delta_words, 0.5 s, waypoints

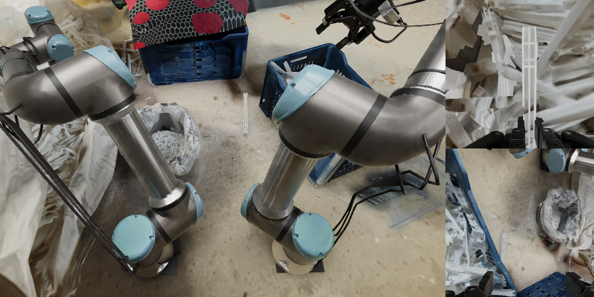R 307 477 667, -58 82 -1, -82 -58 -2, 88. L -618 800 789, -13 99 -4, -94 -14 -32, 15. Camera 934, 1 85 53, 100 -1 0

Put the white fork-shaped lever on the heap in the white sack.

R right 0 tipaway 0 close 1 L right 1 down 8 away 1 tipaway 0 close 15
